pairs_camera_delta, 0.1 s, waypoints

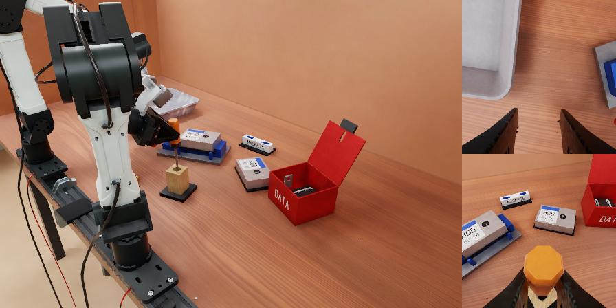R -137 -51 789, 75 20 63, 49 46 -74, 24. L -301 -144 1078, 15 78 61, 79 28 -55, 35. Camera 521, 0 -87 -50

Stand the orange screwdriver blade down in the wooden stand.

R: position x=+0 y=+26 z=+15 rotation rx=-3.4 ry=+0.3 rz=-1.3 grip=-24 | L: position x=-1 y=+0 z=+0 rotation rx=-0.1 ry=-0.1 rz=-0.1 grip=-1
